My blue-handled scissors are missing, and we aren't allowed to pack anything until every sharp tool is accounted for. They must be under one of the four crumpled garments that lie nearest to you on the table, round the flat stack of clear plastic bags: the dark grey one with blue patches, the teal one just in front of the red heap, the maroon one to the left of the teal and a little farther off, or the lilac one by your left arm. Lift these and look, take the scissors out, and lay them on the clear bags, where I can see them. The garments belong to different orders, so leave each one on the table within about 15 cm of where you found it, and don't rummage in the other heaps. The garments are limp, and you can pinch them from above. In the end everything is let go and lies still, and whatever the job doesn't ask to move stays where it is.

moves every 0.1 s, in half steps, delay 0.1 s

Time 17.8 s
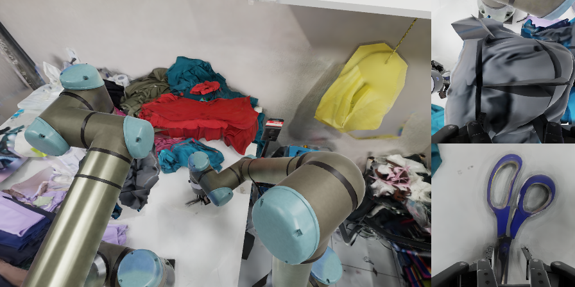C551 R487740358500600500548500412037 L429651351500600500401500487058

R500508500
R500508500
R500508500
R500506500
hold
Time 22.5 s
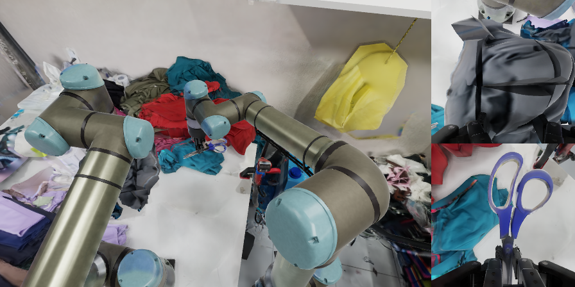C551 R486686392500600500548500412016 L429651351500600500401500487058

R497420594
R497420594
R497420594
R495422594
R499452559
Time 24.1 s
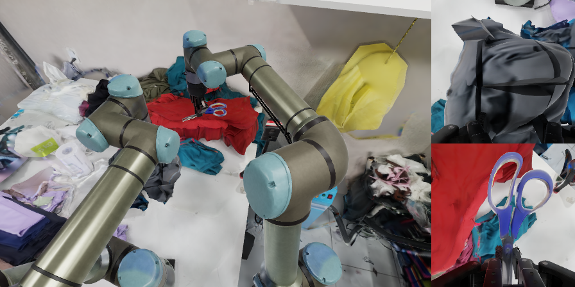C551 R485663419500600499548499412016 L445665364500600500401500487058

L679668521
L675670490
L661664462
L638652444
L612632433
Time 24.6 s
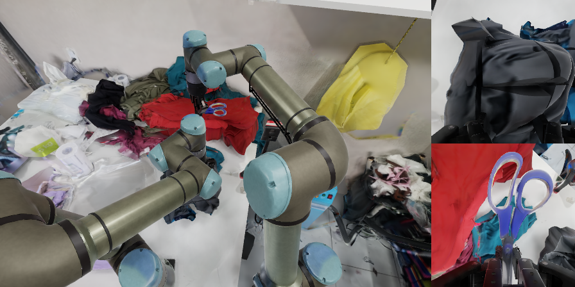C551 R485663419500600500548499412016 L488706366500600500401500487058

L584608434
L557580444
L533550465
L514522484
L501506496
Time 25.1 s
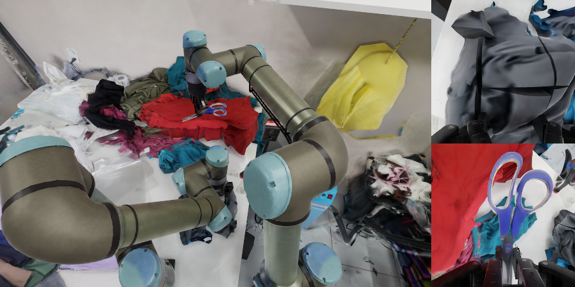C551 R485663419500600500548499412016 L504726354500600500401500487058

hold
hold
hold
L498500499500498500530
L498500499500500500530
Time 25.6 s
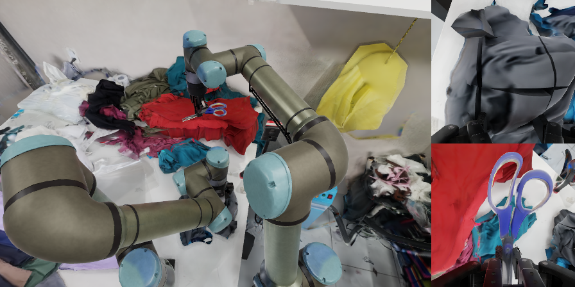C551 R485663419500600499548499412016 L504726354500600500401500487058

L500500500500500500530
L500500500500500500523
L500498500500498500510
L500494500
L494450500
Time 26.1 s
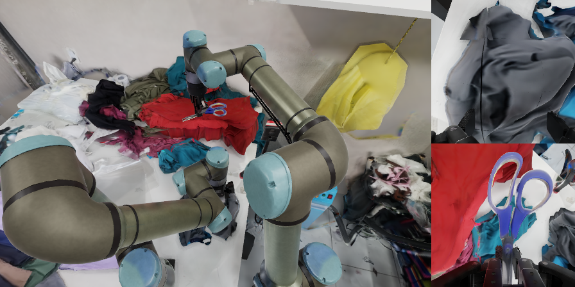C551 R485663419500600499548499412016 L504726354500600500401500487088

L488408498
L458390494501496498500
L432406487501492498500
L410416484500488500500
L410418484500488500500
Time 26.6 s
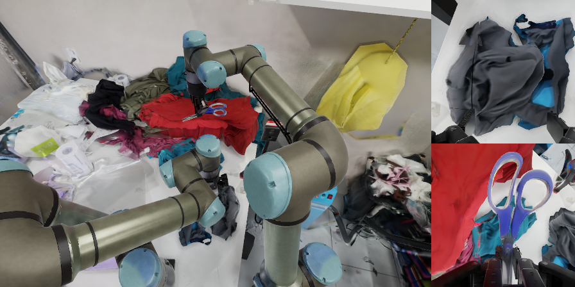C551 R485663419500600499548499412016 L495708352500600500401500483088

L408420485500488500500
L408420485501490498500
L408420483500490500500
L408418483500490500500
L408420483500488500500
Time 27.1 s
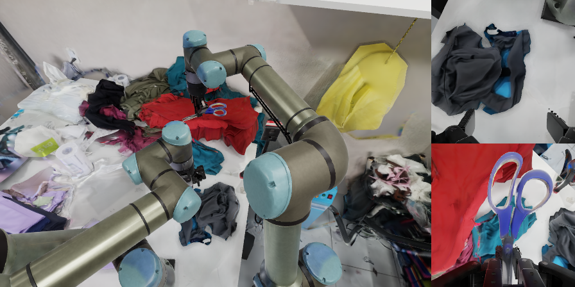C551 R485663419500600499548499412016 L475691349500600500403500475088

L408420483501488498500
L408420483501488498500
L408418483500490500500
L408420483500490500500
L408420483500490500500
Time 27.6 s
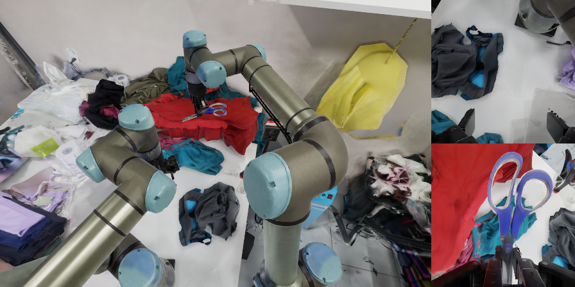C551 R485663419500600499548499412016 L452671344500600500406500466088

L408420483501488498500
L408420483500488500500
L408422483500488500500
L408422485500490500500
L406420484500490500500
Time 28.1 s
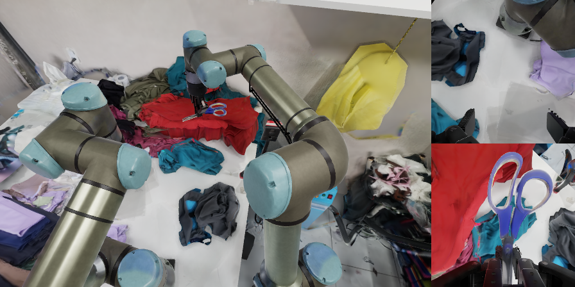C551 R485663419500600499548499412016 L431653340500600500410500457088

L408420483500488500500
L408420483500488500500
L408422483500488500500
L406422484500490500500
L406422484500490500500
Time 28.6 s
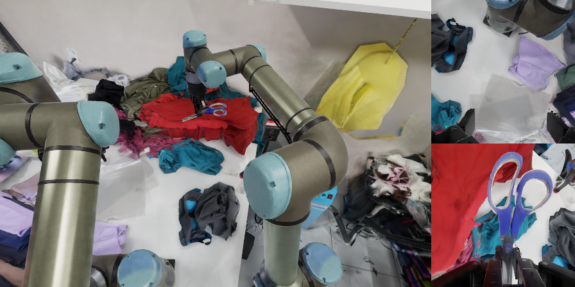C551 R485663419500600499548499412016 L409634336500600500414500449088

L440450490500494500500
L476480496
hold
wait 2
R475512500
R408548496
